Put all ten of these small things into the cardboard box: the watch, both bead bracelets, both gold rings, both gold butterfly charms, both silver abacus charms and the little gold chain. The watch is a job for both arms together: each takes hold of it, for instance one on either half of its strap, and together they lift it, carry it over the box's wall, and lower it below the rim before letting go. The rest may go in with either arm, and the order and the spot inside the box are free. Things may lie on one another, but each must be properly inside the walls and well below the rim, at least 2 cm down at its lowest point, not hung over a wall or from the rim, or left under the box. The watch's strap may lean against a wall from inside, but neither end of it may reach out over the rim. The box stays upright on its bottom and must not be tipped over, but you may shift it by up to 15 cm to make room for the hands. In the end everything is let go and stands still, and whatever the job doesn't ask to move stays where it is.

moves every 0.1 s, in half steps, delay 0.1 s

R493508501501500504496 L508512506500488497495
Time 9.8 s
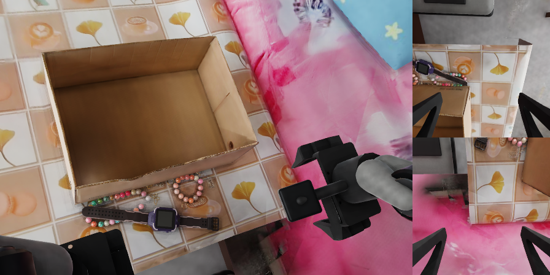C561 R580616282498600505465494593089e652531247 L495610248502600498407502463089e459546173

R484516503502500509495 L516524513499476493495
R474528503503500513489 L528540521500464490488
R466538500503500516492 L537550526501456486491e504530505
R462542501504500517488e487520513 L545556525503452485487e505530503
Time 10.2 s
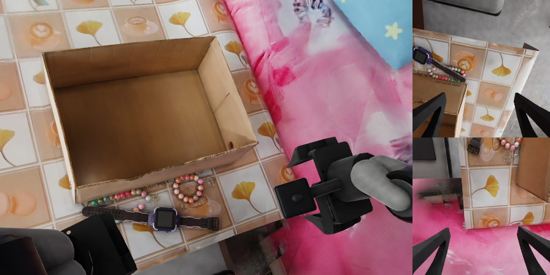C561 R578619284493599509466489593079e652534248 L497615252506600500417505445077e459550173

R460540499504500520492e487518513 L537550532505452488492
R460534505505500519488 L536544537508452488487
R460532508505500519492 L541552528506452485492
R462540501503502519488 L546556524504454486488e515556503
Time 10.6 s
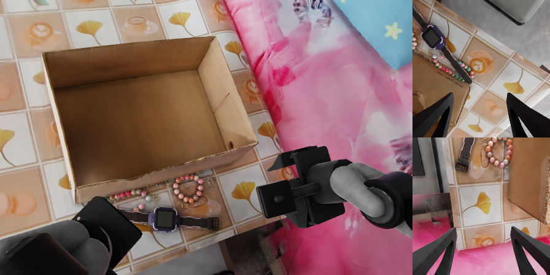C561 R572626286481597513468481593062e650538250 L503624259513599508442514419060e461558173

R462540498503502519493 L544552528507452486492e519556507
R454544510504502520485 L534544542509452490487
R444548520505504525489e479550515 L523542556511452491492
R452530530501502517494e476536518 L518530550505472491500
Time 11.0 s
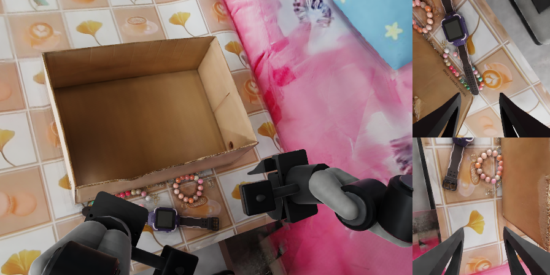C561 R565634289470594517473474593044e649546252 L510634267516597519474522406042e464569175

R461510535499500508500 L503516544501490494500e514524533
R470496533 L489496543e502498534
R475492529 L486484543
R478492526 L492490540
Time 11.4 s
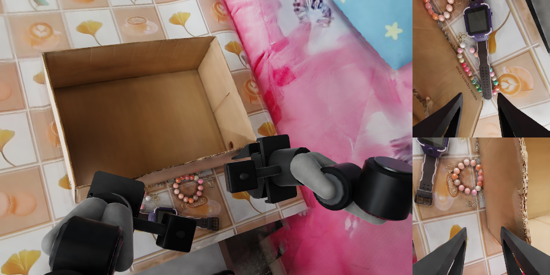C561 R559637296465592519476472593040e645551255 L509637275516596522483524404040e468576180

R477490532 L489496540
R474492540 L483494548
R469494544500500503500 L481494555500502500500
R470498546 L482496554
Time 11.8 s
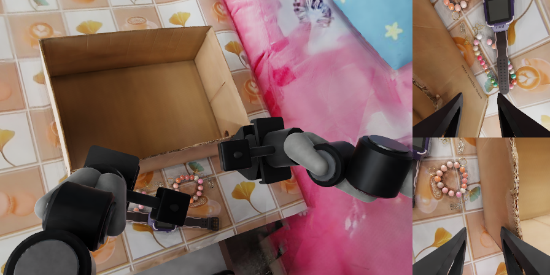C561 R556636304465592518477473594040e642552257 L507636284517596521483524405040e469577186

R469500541 L484500550
R476502533 L491500536
R479498525 L495500522
R484498508 L499502508
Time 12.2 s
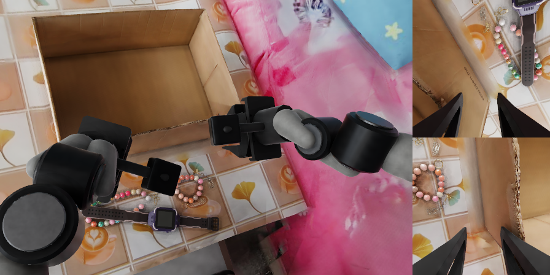C561 R553636312465592518478473594040e637555260 L504635292517596522482525405040e472579192

R488498502 L498504501
R490500498 L500504497
R492500499 L500504497
R492500499 L500504497
R493498498 L500504497
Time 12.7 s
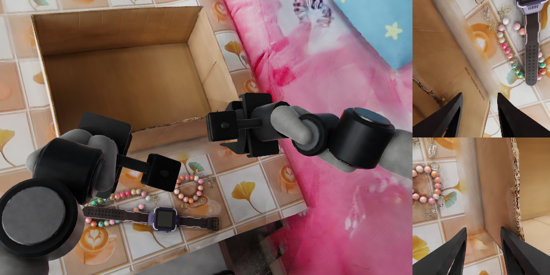C561 R552636313465592518477473594040e636555260 L503635293517596522482525405040e472579193

R493498498
hold
hold
hold
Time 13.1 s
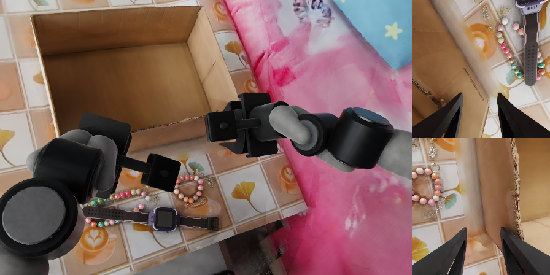C561 R551636313464592518477473593040e636555260 L503636293517596521482524405040e472579193

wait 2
R500506474497504500500 L508508488496500495500
R499514449494508499500 L517514473492498494500
R499524415481518503500 L527524457481492487500
R506540388468526503500 L535530448473488480500
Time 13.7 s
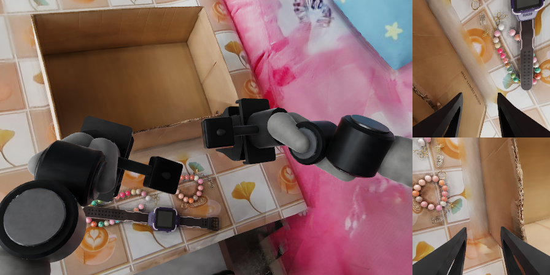C561 R550636307464592517480475595040e637557259 L505637291520596518484521404040e472580193

R508544384465528505500 L535536445472488476500
R505542387468528508500 L538538445473488473500
R507542408477524506500 L533542452476490478500
R509544417481516503500 L522540464482492484500e501502494
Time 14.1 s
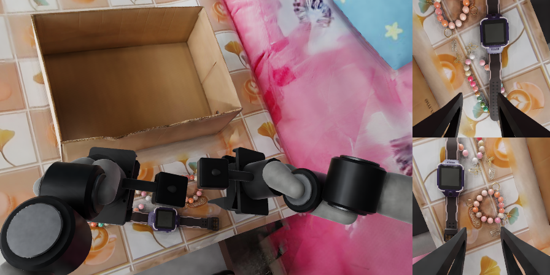C561 R549643285460592504498495600040e640564255 L513644280535594502493505400040e473583191

R509538445490508500500 L515532477492496491500e497494500
R507532468 L507526489
R507520486 L497512500
R502510493 L494506499
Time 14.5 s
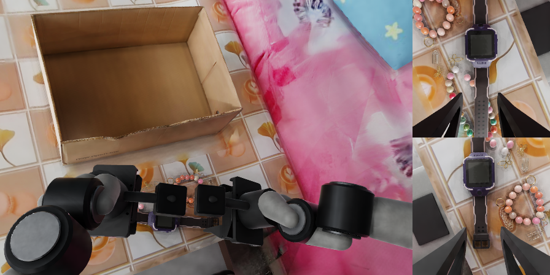C561 R550649275459591500503502600040e641569252 L516649276541591498496499400040e474583190

R503504500
R503504500 L496502501
R503504500
R503504500 L496502501
hold
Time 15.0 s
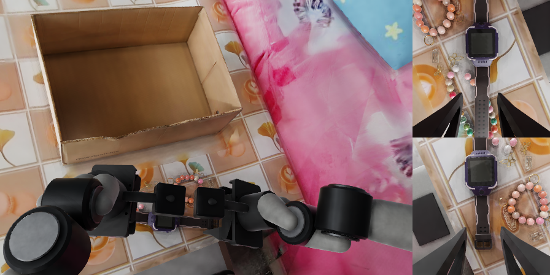C561 R550650275459591500503502600040e642570252 L516649276541591498496500400040e474583190

hold
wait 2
R502504499500500500495 L502506499500500500496
R499510498500500500495 L502512499
R496514498500500500495 L503516497
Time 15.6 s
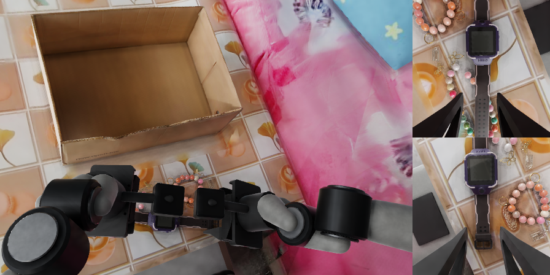C561 R550651275459591500503501600037e641570252 L515650276540592499497500400038e474583190

R496512498 L503516497
R496508498 L505514496499498498500
R497510500 L506514498
R497510500500498500500 L507516499
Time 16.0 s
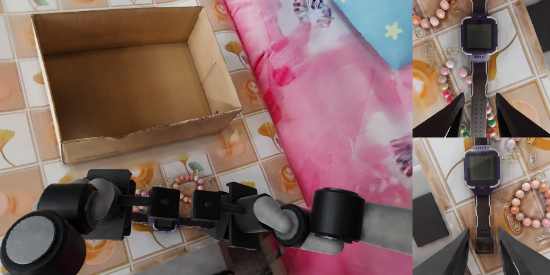C561 R550653275459591500503501600034e641572251 L514653275540592498497499400036e474584190

R496510498 L507516499
R496512498 L508516501
R495514497 L508516501
R496516495 L510518500
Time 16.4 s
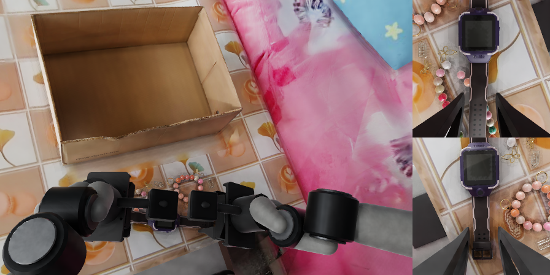C561 R549655276460591501503500600034e640573251 L515655275540592498498499400036e475585190

R496514495 L508518501
R499512493 L509516498
R502506493497498500495 L513522494497498500495e507506502
R504502492497500500495 L510516497497498500495
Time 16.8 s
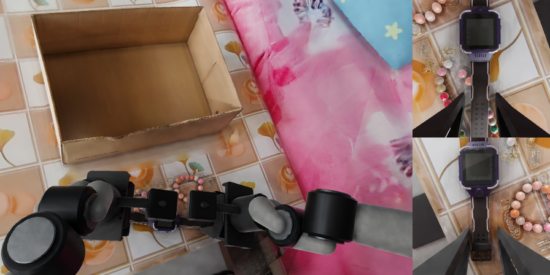C561 R549656276460592501503500600031e640573251 L514656276540592499497500400034e475585190

R504502492497500500495 L511514494499498498495
R502502490497500500495 L509516492499498498495
R504502492497500500495 L509514492499498498495
R504502492497500500495 L513518487497498497495e506508498
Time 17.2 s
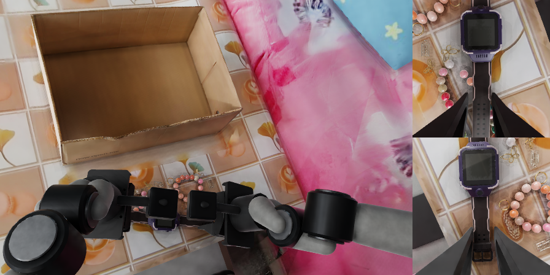C561 R549656276460591502503499600024e640573251 L514656276540592499497500400027e475585190

R505504493496500498495 L509512492499500498495
R505504493496500498495 L511514488499500498495e506508498
R502502493497500500495 L508512491497498500495
R502500493497498500495 L508512491497498500495
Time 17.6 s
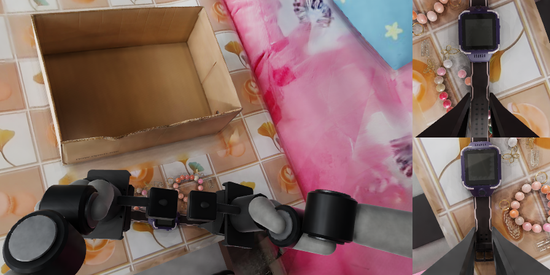C561 R549656276459591502503499600019e640573251 L514656276540592499497500400021e475584190

R502502493497500500495 L509512492499500498495
R503502495497500500508 L513514487497500497495e507510499
R502502496 L508510491499498498495
R502502496 L508510491497498500495
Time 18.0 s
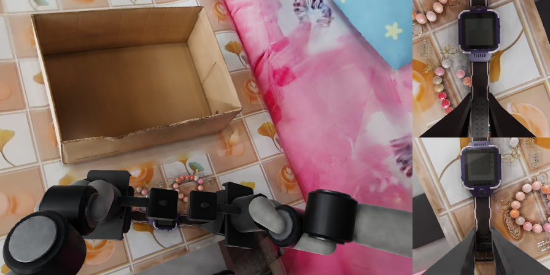C561 R549656276459591501503500600018e640573251 L514656276540592499497500400019e475585190

R502502496 L509510492499500498508
R500504497 L509510492
R499508496 L508510491
R496508495 L508510491
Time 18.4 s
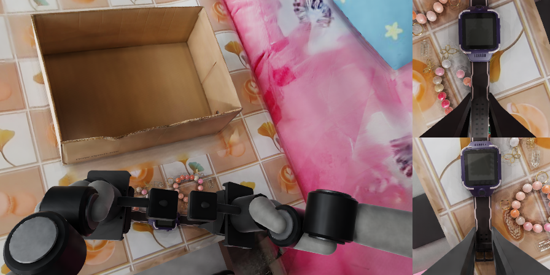C561 R549656276459591501503500600018e640573251 L514656276539592499498500400019e475585190

R500500500 L500500500500500500500
R500500500
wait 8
R499482498500500500490 L500482497500500500490
R497462500 L500462497
R496418508503496500490 L499420498500496500490
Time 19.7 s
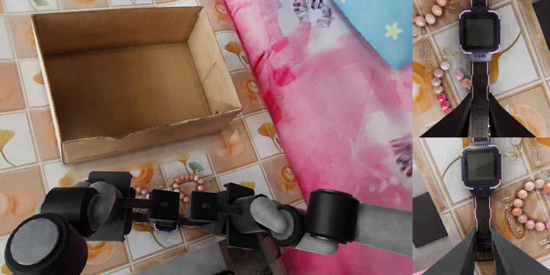C561 R550655274460592499503502600018e640571252 L515655275540592499497500400018e474584189

R491384518507492502490 L496386501502492499490
R486368530508486506490 L493366511504488499490
R485372536507484505490 L492370512503484500490
R482380551509484505490 L492380525504484499490
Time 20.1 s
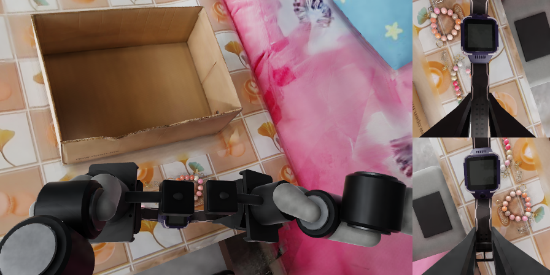C561 R549634276459591496496502600018e643560254 L516635274541591501504500400018e469577187

R476384564512482505490 L488386539508484501490e478442521
R468400584514482507490 L483402561511484501490e487448537
R461414600516482507490 L477412582515484503490
R457438611516484507490e461468528 L479438593513484500490
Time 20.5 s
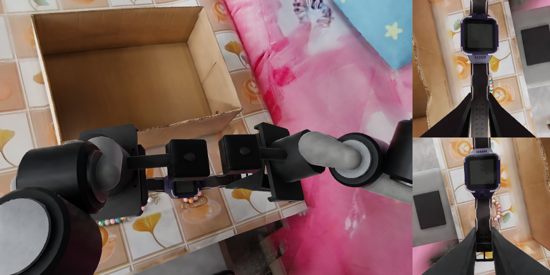C561 R546615287458590494484499599018e642548258 L513615282540591510516504401018e466568191

R452450615515482508490 L481452599512484498490
R448466622516482507490 L482468603512484498490
R447480617516482507490 L483480605512486498490
R446502613515484508490 L483506602513488500490e534504563
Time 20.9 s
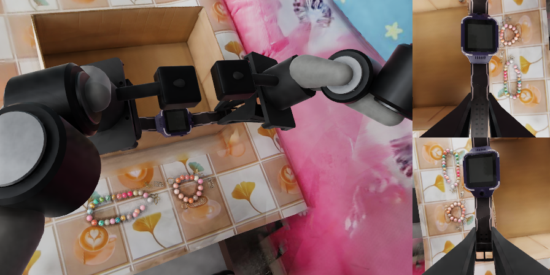C561 R540610310456589495474492596018e633546263 L507610300539590520528509404018e470569202

R447520609514484507490 L483522602514490498490e540508561
R454552585512490505490 L486550587511494501490
R460578564509496505490 L495574572507500499490
R469598538507498505490 L501594546
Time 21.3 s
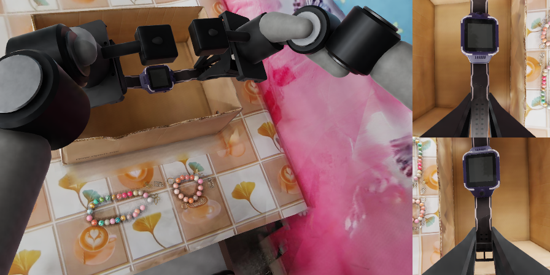C561 R534618330454589498467485593018e619554268 L502619318537589529534516407018e478572213

R473608517 L505602527
R480594507 L507594512
R477578501 L508578509
R481548505 L507548512
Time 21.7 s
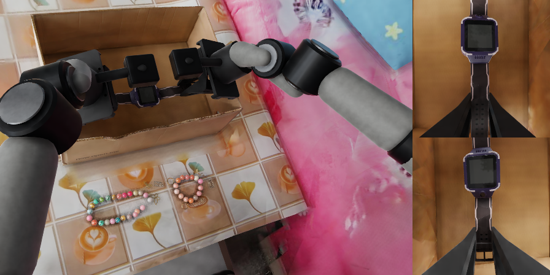C561 R533641333454589498467485593018e610565267 L501641321537589528533516407018e485578218

R480528507505498503490 L509526514
R481506508505498503516 L506504513504500499516
R481492508505498503516 L505490512504500499516
R485488510505498503513 L503486513503500500512
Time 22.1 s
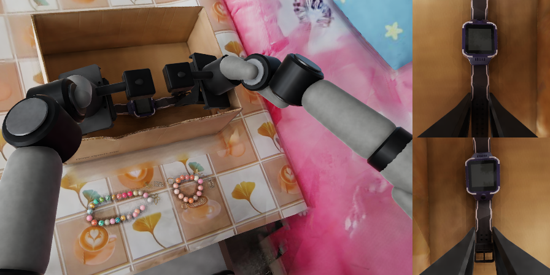C561 R533648332454589497467486593026e606568266 L502649321537588528533516407026e489580219

R487486513507500502500 L500488510
R492488515507500502500 L500488510
R493488514507500502500 L498488510
R493490511 L498490507
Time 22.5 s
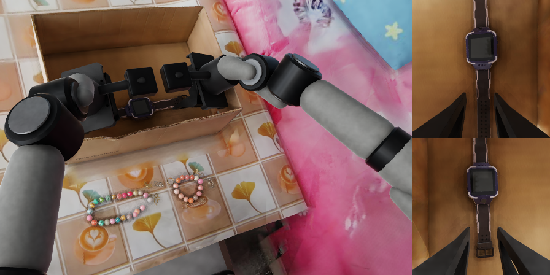C561 R531648332453588497466485593032e605568266 L503648322538588529533516407032e489580220

R497494505 L498494504
R498494504
R498494504
R497496503
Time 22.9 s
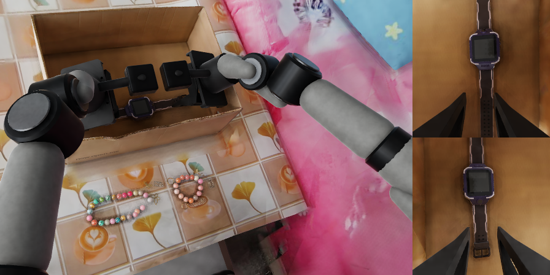C561 R531647333452588499467483593032e605568267 L502647323537588529533517407032e489580220

hold
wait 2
R502474499
R500448497
R509416490500496490500
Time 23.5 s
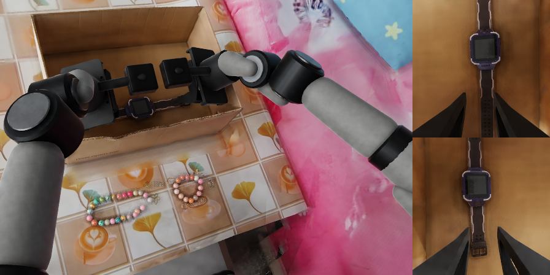C561 R530643333452588500466482592032e607566267 L502647323537588529533517407032e489579220

R518400477499492480500
R524400454501490476500
R531408438501490476500
R544450412498490473496
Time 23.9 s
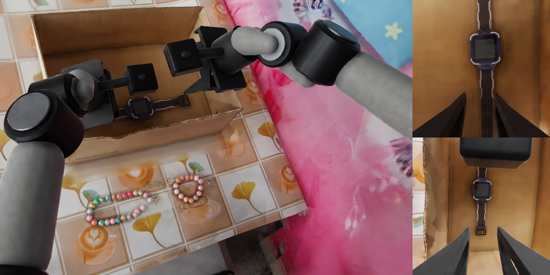C561 R531623327462593499458484590032e615555268 L502647323537588529533517407032e489579220

R550480401498492473500
R548516392498492473495
R545536398500494474500
R541558411502494475500
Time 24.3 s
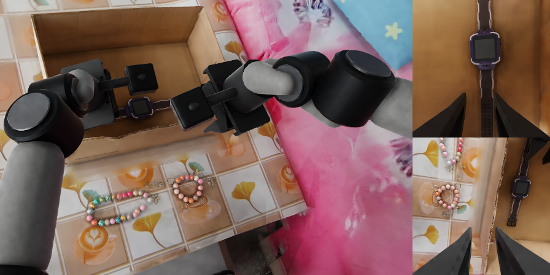C561 R539621306480598497450492586027e623545267 L502647323537588529533517407032e489579220

R536570421504494476500
R528584433502494477500
R519592438502492480500
R511592454500496487500
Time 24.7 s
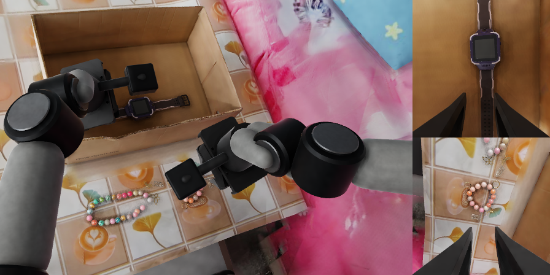C561 R546636291496600499445499583027e622548266 L502647323537588529533517407032e489579220

R510586471
R507564489
R505546493
R504526492
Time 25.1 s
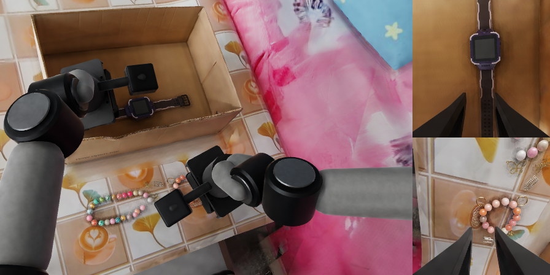C561 R547650287500600499445501583027e618556266 L502647323537588529533517407032e489579220

R502512493
R501504494
R502504496
R502504496
R502504496
R502504496
R503504497
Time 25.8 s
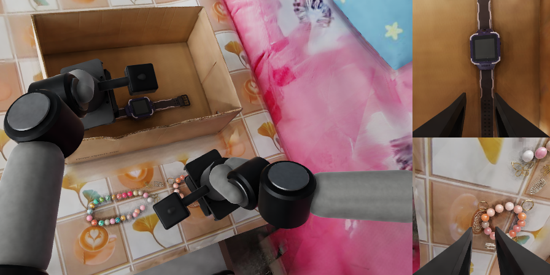C561 R547652286501600499445501583027e618557265 L502647323537588529533517407032e489579220

hold
hold
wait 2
R497504503500500500495
R497508505500500500495
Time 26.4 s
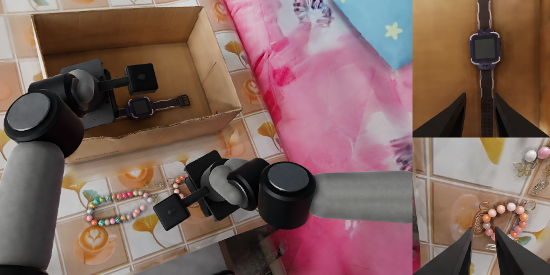C561 R547653286501600499445501583026e618557265 L502647323537588529533517407032e489579220

R494508505
R494506502
R496508498
R497508500
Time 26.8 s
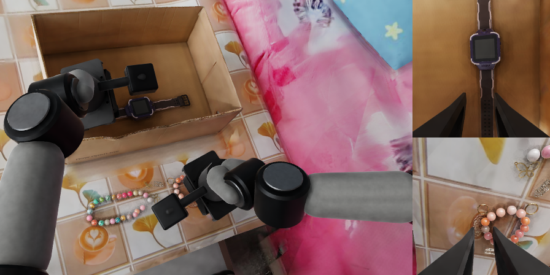C561 R547655286501600499444502583022e617558265 L502647323537588529533517407032e489579220

R498506501
R498502501501500502495
R497500503501500502495
R497498500500500500495
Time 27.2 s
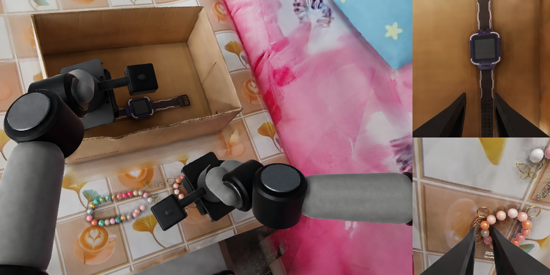C561 R547656286501600499444501583018e617559265 L502647323537588529533517407032e489579220

R499498498498500501495
R499498498498500501495
R499500498500500500495
R501500502499502498495
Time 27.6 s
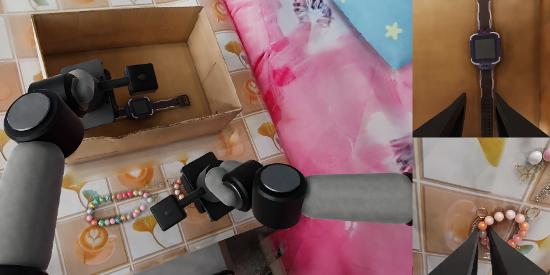C561 R547656286501600499444501583012e617559265 L502647323537588529533517407032e489579220

R500500500499500498495
R500500500500500500495
R502500499500500500495
R500500500500500500509
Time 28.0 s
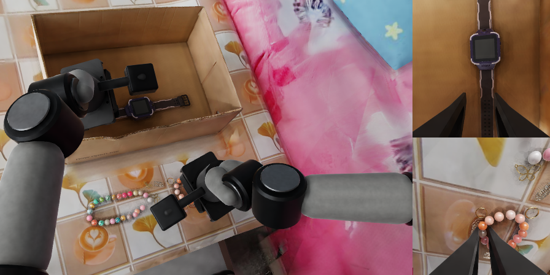C561 R547656286501600499444501583011e616559265 L502647323537588529533517407032e489579220

hold
hold
hold
R500480500 L502484499
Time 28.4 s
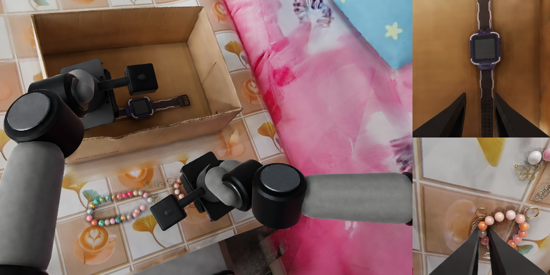C561 R547656286501600499444501583011e617559265 L502647323537588529533517407032e488579220

R500460500 L502468499
R502418506503502500500 L504432492
R508390509507504502500 L499414480
R510378525511504504500 L493408464
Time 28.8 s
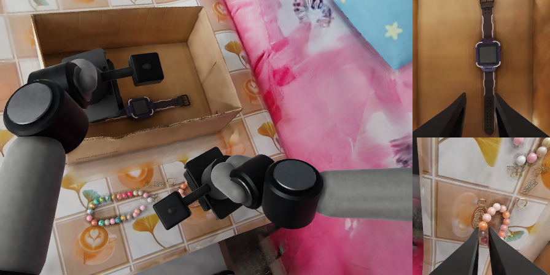C561 R546645286500600500444500583011e619553266 L503637323538587530534518408032e485578217

R514380535514504504500 L488416448
R513388557514506504500 L479444424
R509396568514504504500 L471464409
R497420591514504504500 L464492397
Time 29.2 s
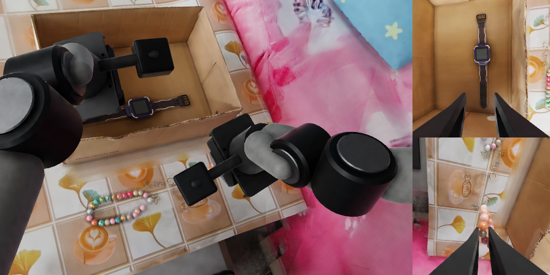C561 R547622294496599509446490584011e624540265 L502619314537587532533520408032e475573207

R488440598511504504500 L457510392493498504500
R472470607511502504500 L465528392486496514494
R460488609512500505500 L477538394481498521494
R452516602512500505500 L511548410478500526500
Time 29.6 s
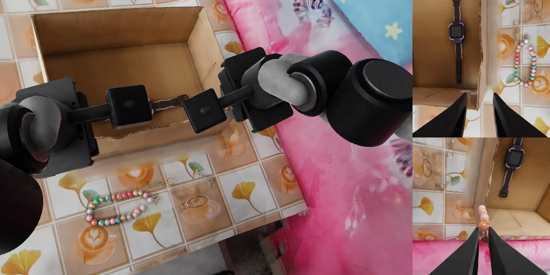C561 R544611316493598519449481584011e621536266 L495619294532591527533516407028e466569192

R452540592511500504500 L531562422476498528500
R449568576512500505500 L558562441478498524500
R450586565514500507500 L563554463481498524500
R462604542509500505500 L563560479479498522500
